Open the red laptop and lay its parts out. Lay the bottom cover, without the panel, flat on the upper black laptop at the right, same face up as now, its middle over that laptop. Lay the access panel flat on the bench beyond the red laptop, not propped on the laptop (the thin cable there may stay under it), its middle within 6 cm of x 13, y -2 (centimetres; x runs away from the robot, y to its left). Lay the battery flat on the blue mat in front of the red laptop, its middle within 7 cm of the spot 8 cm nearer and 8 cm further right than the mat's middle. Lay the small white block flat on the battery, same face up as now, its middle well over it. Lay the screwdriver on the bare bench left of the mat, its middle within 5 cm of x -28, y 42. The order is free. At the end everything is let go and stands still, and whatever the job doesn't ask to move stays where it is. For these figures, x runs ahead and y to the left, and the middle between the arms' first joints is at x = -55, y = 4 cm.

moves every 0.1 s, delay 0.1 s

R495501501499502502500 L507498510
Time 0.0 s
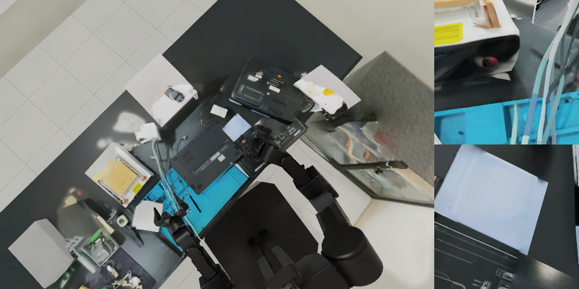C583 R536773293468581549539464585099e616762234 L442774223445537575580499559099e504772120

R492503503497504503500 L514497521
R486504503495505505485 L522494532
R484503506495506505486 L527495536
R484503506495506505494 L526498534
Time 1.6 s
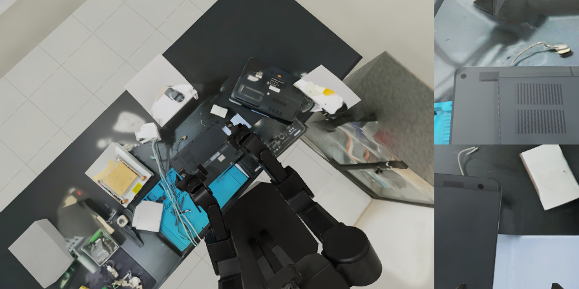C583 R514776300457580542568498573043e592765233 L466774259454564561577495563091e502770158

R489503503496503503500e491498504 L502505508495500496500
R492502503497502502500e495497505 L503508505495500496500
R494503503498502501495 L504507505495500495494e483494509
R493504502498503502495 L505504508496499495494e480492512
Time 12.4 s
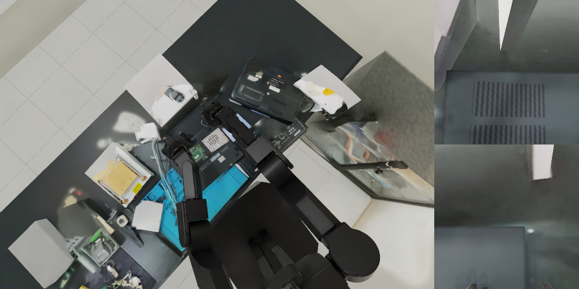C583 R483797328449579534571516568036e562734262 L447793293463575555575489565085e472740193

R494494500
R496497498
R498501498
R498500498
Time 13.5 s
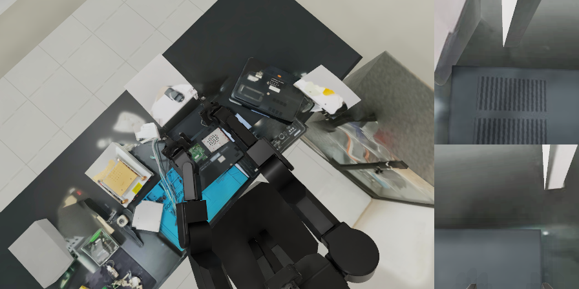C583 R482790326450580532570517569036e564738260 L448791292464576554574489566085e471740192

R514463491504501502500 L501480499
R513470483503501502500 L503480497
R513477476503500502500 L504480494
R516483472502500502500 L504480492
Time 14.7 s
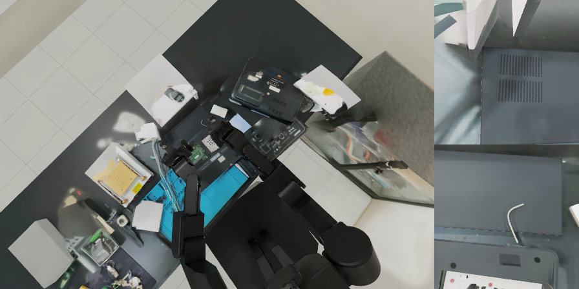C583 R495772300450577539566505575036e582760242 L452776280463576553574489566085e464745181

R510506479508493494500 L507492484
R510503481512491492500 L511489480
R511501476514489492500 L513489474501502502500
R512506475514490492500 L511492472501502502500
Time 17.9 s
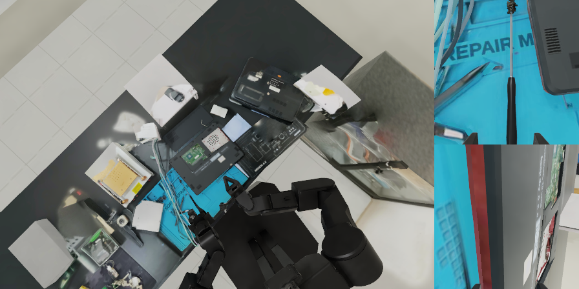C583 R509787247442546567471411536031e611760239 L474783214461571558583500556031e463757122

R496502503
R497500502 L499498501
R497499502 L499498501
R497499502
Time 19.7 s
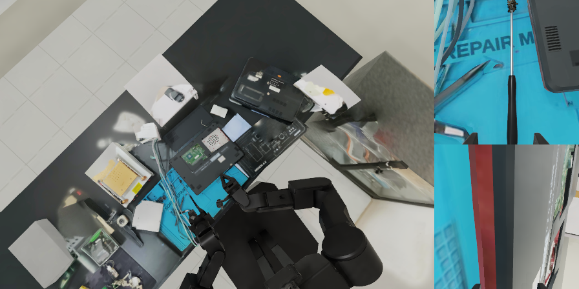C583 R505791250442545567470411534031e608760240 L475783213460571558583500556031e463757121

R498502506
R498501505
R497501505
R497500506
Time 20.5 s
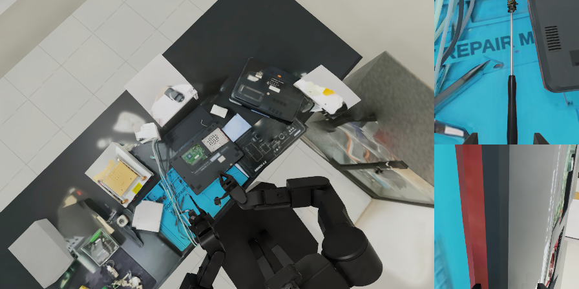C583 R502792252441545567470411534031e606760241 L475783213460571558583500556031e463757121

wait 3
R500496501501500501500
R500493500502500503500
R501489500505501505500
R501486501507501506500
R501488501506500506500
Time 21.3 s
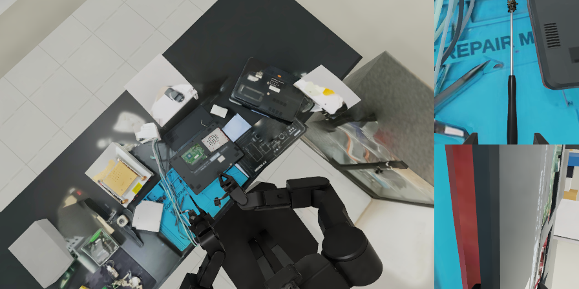C583 R502789252440539570474408529031e606760241 L475783213460571558583500556031e463757121

R500489502505500506500
R499494505503500504500
R498498507502500502500
R499498508503501501470
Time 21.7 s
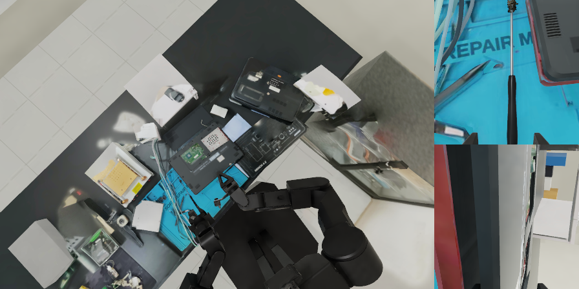C583 R501786252437531571480405524031e606761240 L475783213460571558583500556031e463757121

R500499507503501501470
R500492504504500504485
R501489501506500505491
R503485500507500505492
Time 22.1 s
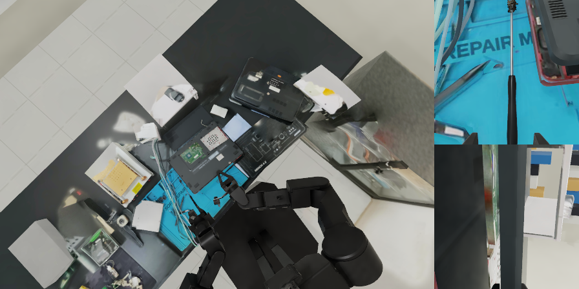C583 R500783255436523573485403518010e606761241 L475783213460571558583500556031e463757121

R504485498506500505492
R504482498505500505493
R504480498505500505493
R504486498503500503493
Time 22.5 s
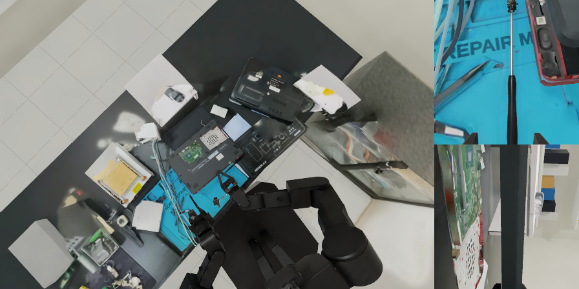C583 R500776254435512575493401509009e606761241 L475783213460571558583500556031e463757121

R504495500
R504499501
R504499501
R504499501
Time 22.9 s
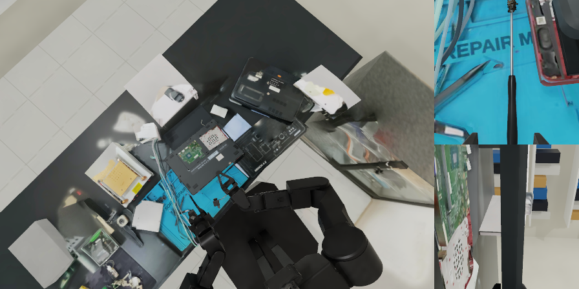C583 R500775254435509576494400507009e606761241 L475783213460571558583500556031e463757121

R503499501
R502499500
hold
hold
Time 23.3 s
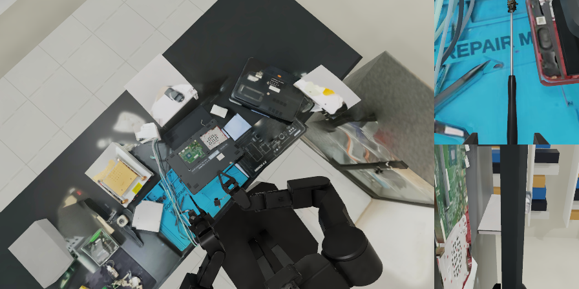C583 R501774254435509575494400507009e607760241 L475783213460571558583500556031e463757121

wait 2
R508498511 L497510507
R516496522 L494519515
R523493532 L493523513
R522489536 L493517512
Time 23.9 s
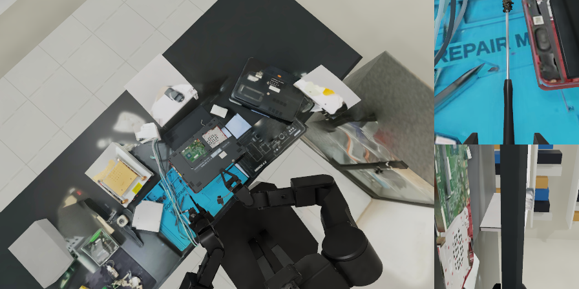C583 R505774258434511575493401508009e611758244 L474787216460570559583500555031e464758122

R519486534 L495514509
R511487524 L496511506
R512489524 L497509504
R515491527501499502493 L499509504
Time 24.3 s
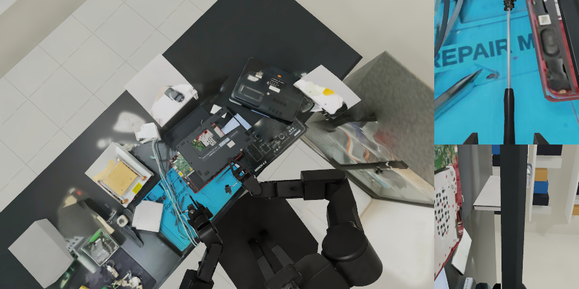C583 R512772269435511575493401508009e620752249 L472791218460570559583501556031e465759123

R521489536 L499510503
R517492530 L500509501
R514493527 L500509501
R515496529500499501493 L500510500
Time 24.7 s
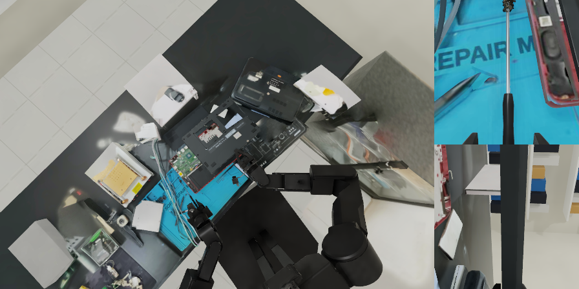C583 R519770278433509574494400507009e627746252 L472793219459569559583501556031e465759123

R522496537 L501513499
R520498534503502498493 L502511499
R516498530 L502510499
R515498530501499501493 L502509500
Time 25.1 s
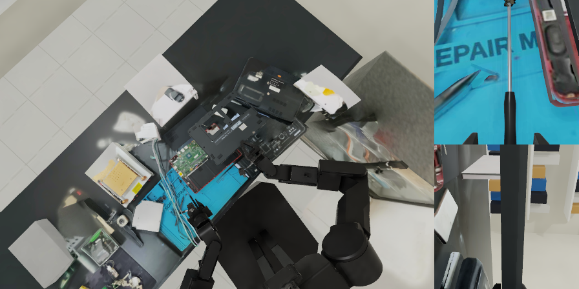C583 R526770287432509573494400507009e633740254 L472795219459569559583501556031e466759123

R521497538 L501511499
R521498535503502498493 L502510499
R518497532 L501507499499500498469
R517497531501499501493 L501505500499500498469
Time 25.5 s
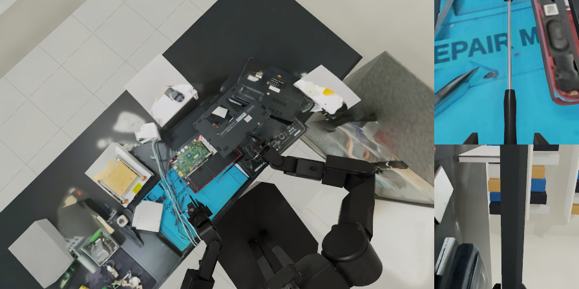C583 R532770297430509571494400507009e637735256 L472796220460569560583501555024e466760123

R523497539 L500505499499499499484
R521498534502503499493 L500504499499499499494
R519498532502502499493 L500505499499499499494
R517497531501499501493 L500504499500499499494
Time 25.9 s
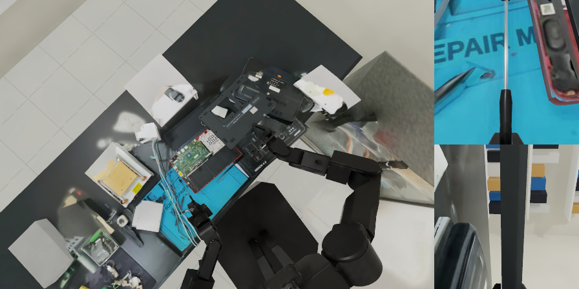C583 R539770306428509569495400507009e640731257 L472796220460569560583501555006e466760123

R524496540502500500493 L501504499
R522496535503502499493 L502504498
R521497534503503499493 L502504499
R519498533501500500493 L501503499
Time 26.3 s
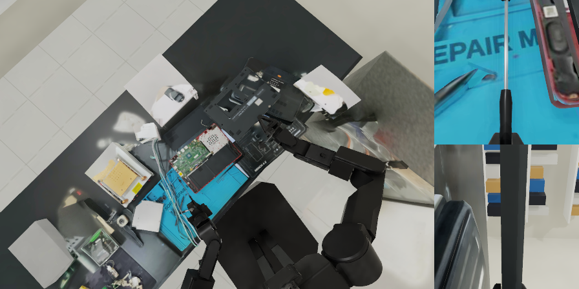C583 R545770316426508567495400506009e642728258 L471796220460569560583500556006e467760123

R524497540 L501503499
R522495534503503499493 L501503499
R522495533502502500493 L501496499
R521497533501499501493 L501489498
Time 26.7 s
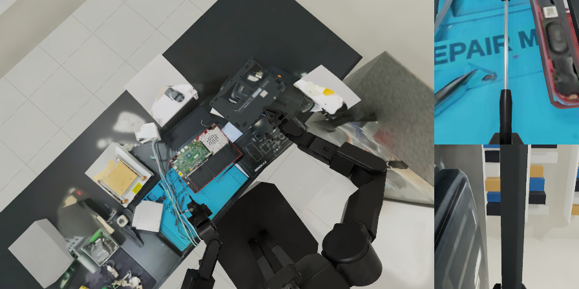C583 R552770325425508565495400506009e642726259 L471796220460569560583500556006e467760123

R526496541 L501483499
R521496533502503500493 L501483502
R518497530 L499476504502502502494
R519498531501500501493 L496467505503501503494
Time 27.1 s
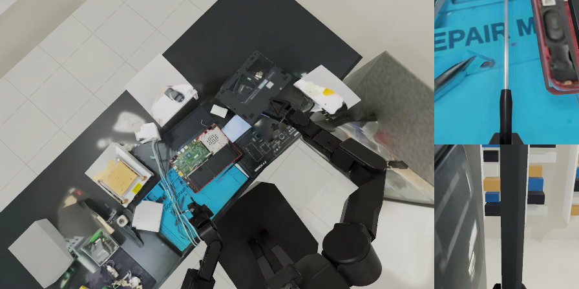C583 R559770336423507563495400505009e641725261 L473795218462573556582500557006e467760123

R524496540 L495460506504501503494e490494505
R518498531501503501493 L496468505504502503494
R513505524496502496493 L496469505505501502494
R509511519493501492493 L494468504504500502494
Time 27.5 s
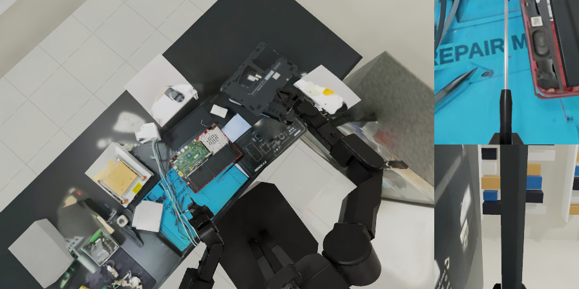C583 R567770346423509563493400506009e639724263 L474788218462574556583500556006e465759125

R509504518496501494493 L493467506505501503494
R505506511494501492493 L494476505504501503494
R504512507492501489493 L495485503503501503494
R503509503493500490493 L495488502503501503494
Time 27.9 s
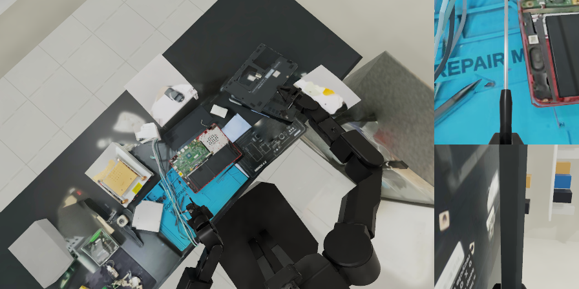C583 R568773351424522561484402514009e637722265 L473782219462573556583500556006e463758127

R503515499493500491493 L495488502503501503494
R504521496493500491493 L495488502503501503494
R504524495492500491492 L495488502503501502495
R505526494494500493492 L496490502503500502495
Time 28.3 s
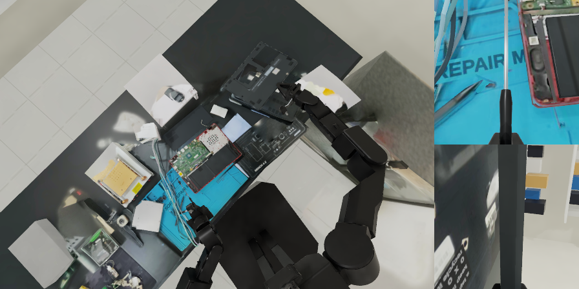C583 R567772353426531560476405520010e637718267 L473781219461572557583500556006e463758126

R505525494496500495491 L498494501
R506526494496500496491 L500497501
R506524495496500496491
R505524495496501496491
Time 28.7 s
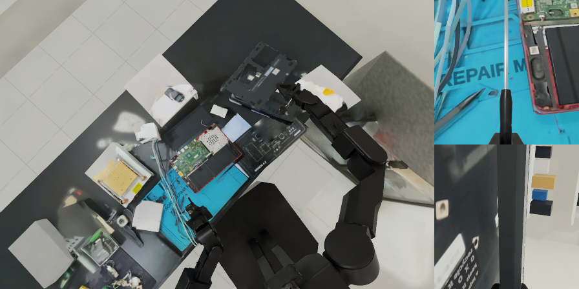C583 R568773353427533559474406521010e637717267 L472779219460571559583500556006e462757126

R505523494496501496491
R504523494496501496491
R504523494496501496491
R504522494496500496491
R504519494496500497491
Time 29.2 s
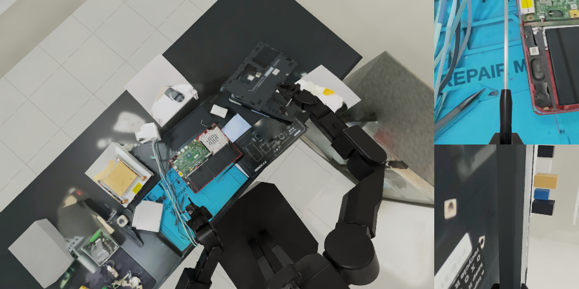C583 R568774353427534559473406521011e637718268 L472779219460571559583500556006e462757126

R504518495496500497491
R503514495497500498490
R502510496
R502509496
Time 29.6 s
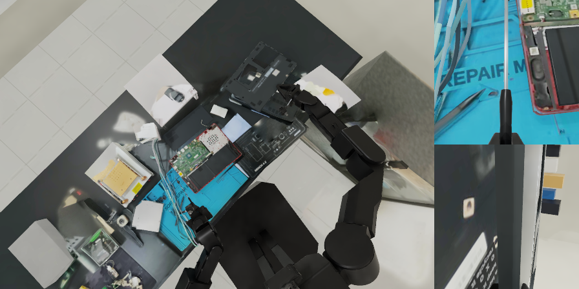C583 R569777353428536559472407523012e636718268 L472779219460570559583500556006e462757126

R501508496
R501507496
R501506497
R501505497
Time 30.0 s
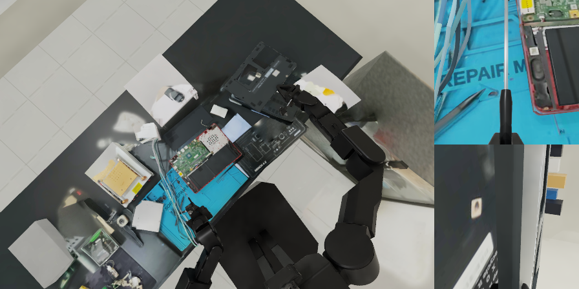C583 R569778352428537559471407524012e636718268 L472779219460570559583500556006e462757126

R500504498
R499502498
hold
hold
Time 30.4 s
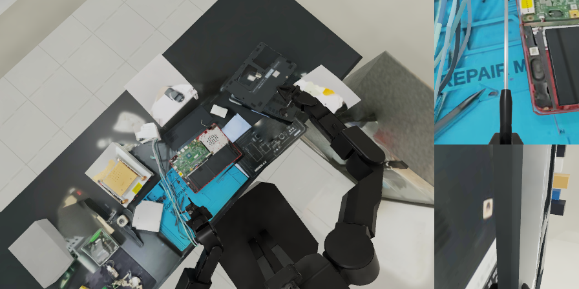C583 R569779352428538559471408524012e636719267 L472779219460570559583500556006e462757126

hold
hold
R497496502496500495514 L494500487
R495493503492500489513 L488500475500498500495
R494484506493499490516 L484505462497496499495
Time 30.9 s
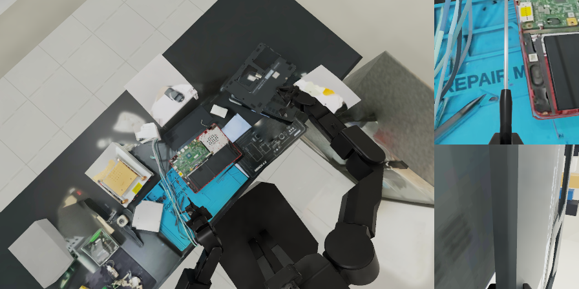C583 R569781351432547556465412531017e636717268 L471777218459568560583500556006e461756124

R494486504495499492510 L483507460497496499495
R495487505495499493506 L484503462499497499495
R496488504497499496500 L488502472499497499495
R499489503499499498500 L489502472498497499495
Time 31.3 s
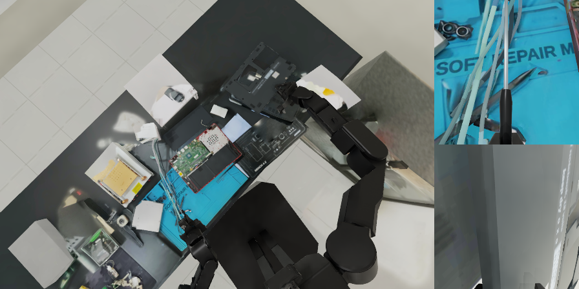C583 R568780352439562550453421540028e634712271 L465779204456569558580501560006e459751111

R501489501499499497500 L488502470499497498495
R503489500499499496500 L483503460498497499495
R501489500 L487503470497497500495e502485470
R504489499500499499500 L489501473498497500495e504486472
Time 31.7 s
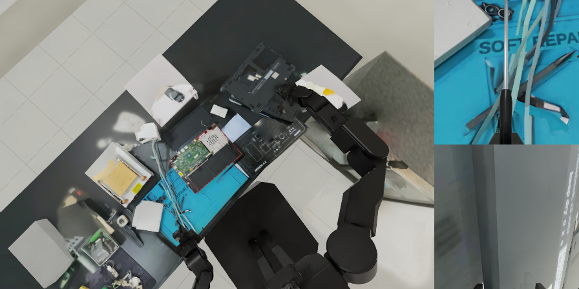C583 R569781350442567547449426543029e634710272 L460779193455570555578500563006e458744099

R508489498 L488500472501497499495
R510488498500500499500 L486504461498497498495
R509488500 L486502471497498501495
R509484500501500499500 L488500474498498500495
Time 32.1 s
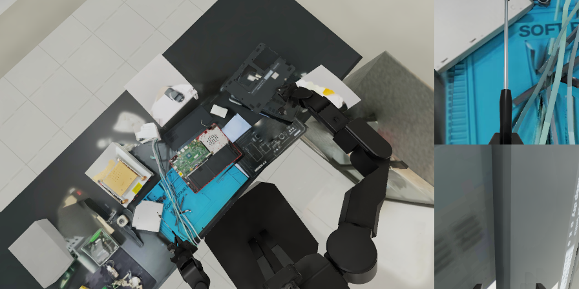C583 R570781348444570544446429544029e636708272 L455779183453570554576500565006e459737088

R511480499500501499500 L487500471500497499495
R512475499500501499500 L483502459497496500495
R507475504 L487502472497498500495
R495470504501500500500 L488501475499498500495e507479478
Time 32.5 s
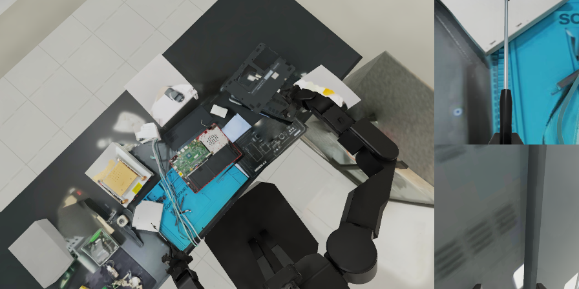C583 R575780344448575541442434548029e639706271 L450779172451570552573500568006e459727078

R486466500500500499500 L487503470500497499495e510475475
R479460500501499500500 L483507459497495500495
R474459495500500499512 L486511471497497501495
R471459491499501498512 L487517480497498501495
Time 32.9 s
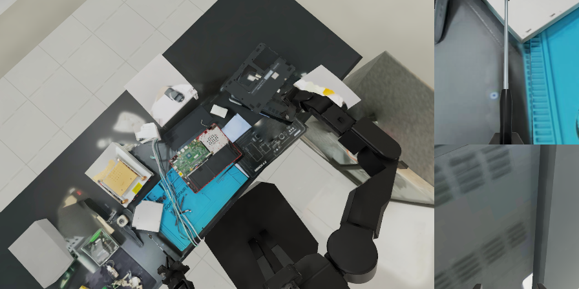C583 R574779339457583535437444554032e639703271 L446779163450569553571498570006e462719070

R463459487499499499507 L492523484497498499495
R468464496502498503500 L493518485496497499495
R463469494502499504509 L497519489497497498495
R467475488500502501509 L500522493499498498495
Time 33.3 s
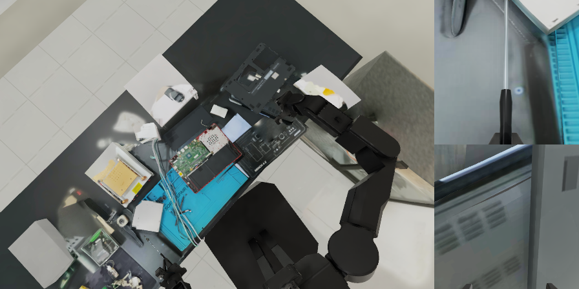C583 R568775331466589529433455559042e637702273 L443783159449569551571501570006e463718069

R458475484500500502506 L500527493499498498495
R465475492502499504500 L499521493498498498495
R468476493501500504510 L498519494498498499495
R471478488499503501509 L499519496
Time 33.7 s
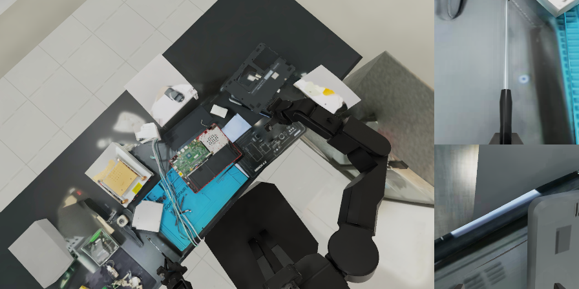C583 R559774322472593524431462562051e632706274 L443789158449569551571500571006e465721069

R463478485500502501505 L500523496
R466480490501500504500 L500517495
R471483489500500503510 L498513495
R475484487498503499510 L498510496
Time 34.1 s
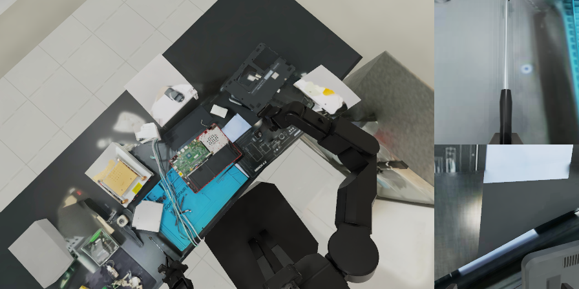C583 R550773313477595520430469565059e626710276 L444795158449570551570500571006e466724070

R467484484498503500505 L499512496
R469484491499502503500 L500510496
R476484494500503502509 L500507496499499499525
R479484491499505499509 L499505497499499499525
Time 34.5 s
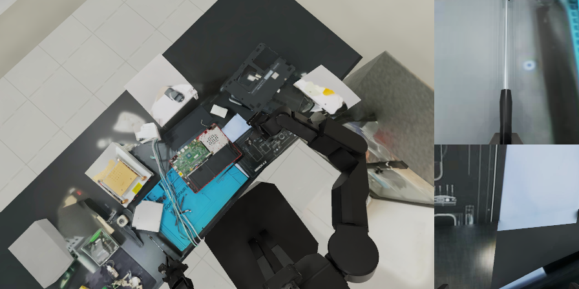C583 R542773303482597514429477567067e618714277 L443796158449570551570500571009e467725070

R471485486498504498506 L499505497499499499519e506503498
R472483493 L499505497e506503498
R474482495500502501509 L498505495
R476483492499505498509e479483510 L499504495
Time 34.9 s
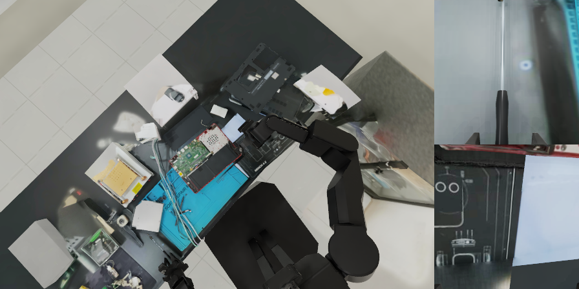C583 R535774294489599508430486570076e611715278 L444797158450570551570499571029e468725070

R468483487499504498506e472480511 L499502497
R473481493 L500501498
R475485492500502501508 L501494498
R474487489498505499508 L502488497
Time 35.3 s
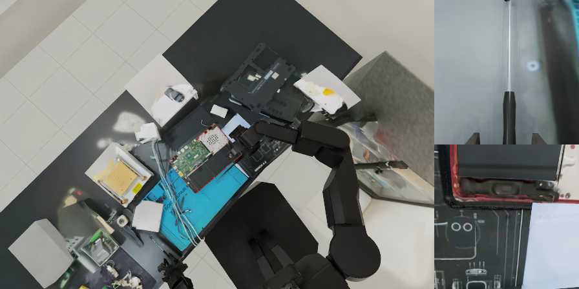C583 R528775286496600504431494572084e602712280 L443797158449570550570500572029e468725070

R467487484498503499505e468480508 L503481500
R471485491e475473509 L502483504
R478488500503502501500 L501478503
R476497497501504502500 L502473501
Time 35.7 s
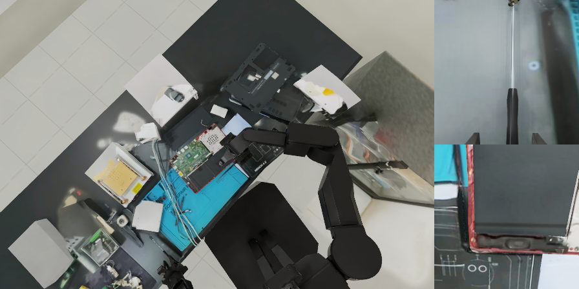C583 R519776278501600500432501573090e591710281 L443793156449571549569500572029e468723068

R468503489500502502500 L503467502
R475500491e476489501 L503476505
R482504497501503502500e481487502 L504476504
R485501508504503501500 L504476501
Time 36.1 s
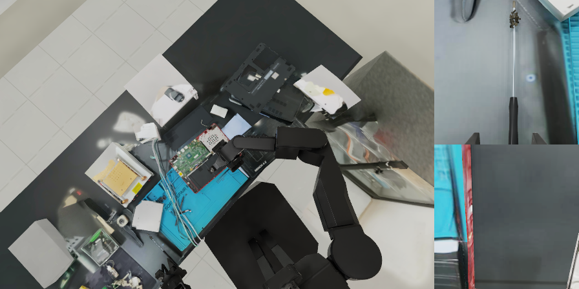C583 R512783270502600496432504573090e583711280 L443785156448570549569501572029e466717066

R480499508503504503500 L504473503
R478498502502502504500 L503477504
R485496505502502503500 L503485503e501493497
R492498507501503502500e494491502 L503487502e502495497
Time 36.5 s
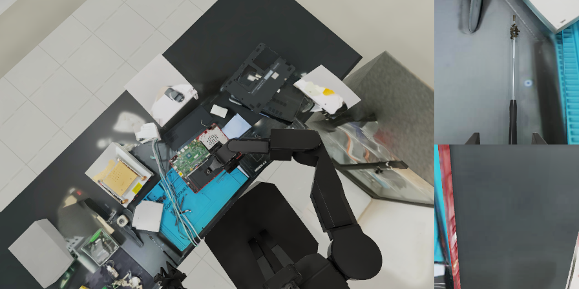C583 R507786269501600498432502573090e578711279 L444777155449571549569500572029e465713065

R493499509502504502500e495490502 L502487502
R493496512503503502500 L504487503
R488490513503503504500 L503488503
R489491513503503503500 L503488503
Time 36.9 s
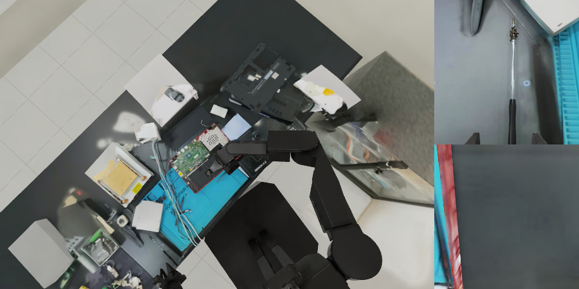C583 R508792267503600498433504574090e576712278 L444775155449571549569500572029e465711064

R489492511502503503500 L502488503
R489493510502503504500 L502487504
R491492510502503503500 L502490503
R493491509501503502500 L503493504e501499499
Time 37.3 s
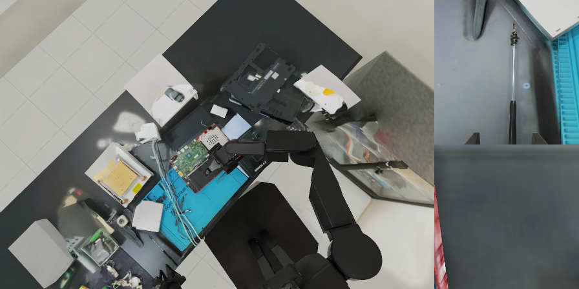C583 R507793268502600499433502574090e575712278 L444772155449571549569500572029e465709064

R492489509501502503500 L502496503e502501499
R492488509502502503500 L501495503
R492488509502503503500 L502497502
R492488509502503503500 L503498502
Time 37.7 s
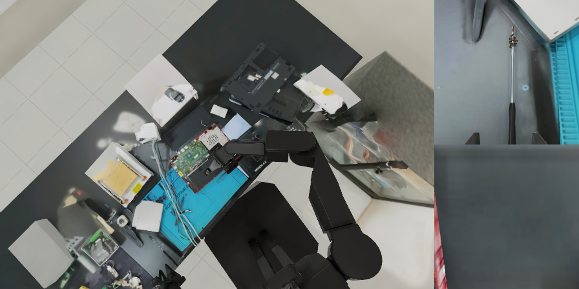C583 R507793268502600498433502574090e575713278 L444771155449571549570500572029e465709063

R494489508501502503500 L503498502
R495490507 L502499501
R496492506
R498496502
